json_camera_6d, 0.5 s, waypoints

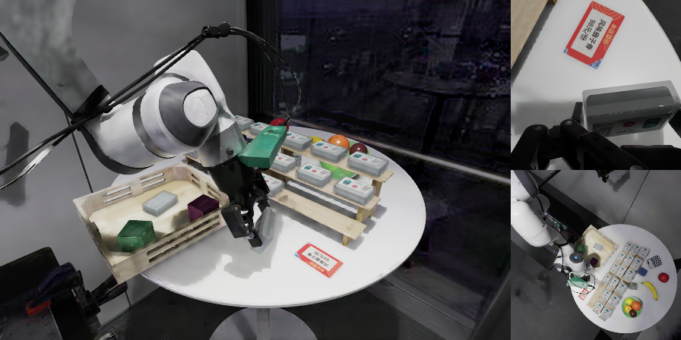R 17 118 560, 42 84 34, -31 48 -82, 78. Camera 453, -1 -87 -49
{"arm": {"position": [0.017, 0.118, 0.560], "rotation": [0.851, -0.243, -0.465, -0.309, 0.484, -0.819], "gripper": 0.078}}

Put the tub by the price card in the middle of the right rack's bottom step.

{"arm": {"position": [0.041, 0.093, 0.591], "rotation": [0.824, 0.190, -0.534, -0.566, 0.246, -0.787], "gripper": 0.038}}
